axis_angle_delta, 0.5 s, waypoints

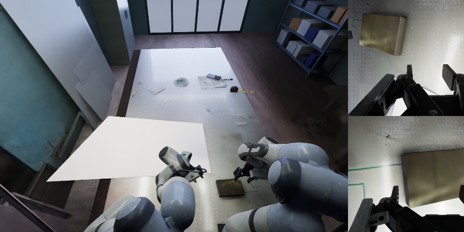R 275 -377 82, -27 25 -93, 2 97 26, 88. L 281 -108 107, -8 -60 -80, -27 79 -56, 49. Camera -128 31 1109, 68 1 -73, 1 -100 -1

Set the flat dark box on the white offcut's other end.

right position: -0.6 -0.2 -0.7; rotation: 0.34 -0.34 0.88 1.2
left position: -2.2 -12.6 -2.3; rotation: -0.08 0.36 -0.93 6.1; gripper: 4.9
